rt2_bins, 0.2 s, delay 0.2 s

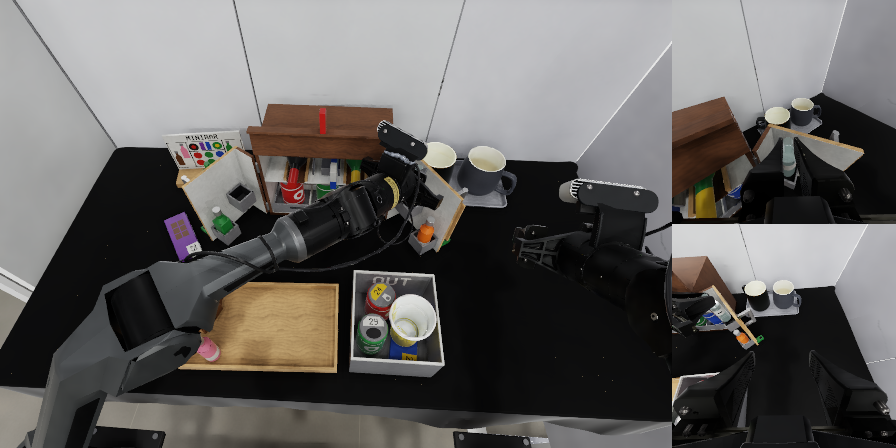R 282 -340 235, 72 -7 -69, -12 -99 -2, 70. L 447 -184 194, 72 -56 -41, -62 -79 0, 12. Camera 21 -49 638, 57 1 -82, 2 -100 0

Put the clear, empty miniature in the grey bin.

0 128 128 128 128 128 128 73 121 134 135 141 134 119 236
